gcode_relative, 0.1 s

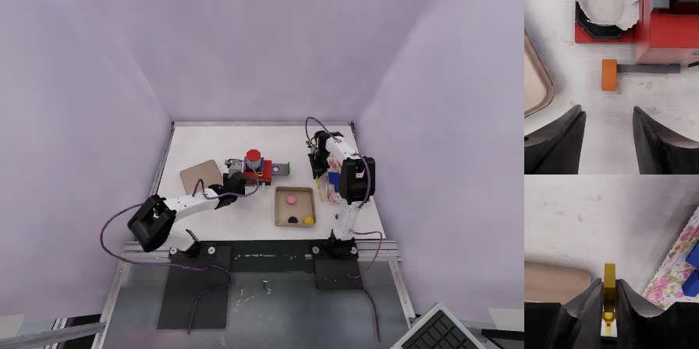R 351 -264 68, 3 3 -100, 12 -99 -3, 8. L 284 131 78, 76 0 -65, -1 -100 -1, 45. Camera -164 14 945, 51 -1 -86, 0 -100 1

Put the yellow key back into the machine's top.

T1 G91 G1 X-0.6 Y5.1 Z13.4 A1.4 B-1.2 C1.5 S0.0
T2 G91 G1 X0.0 Y0.0 Z0.0 A0.0 B0.0 C0.0 S45.1
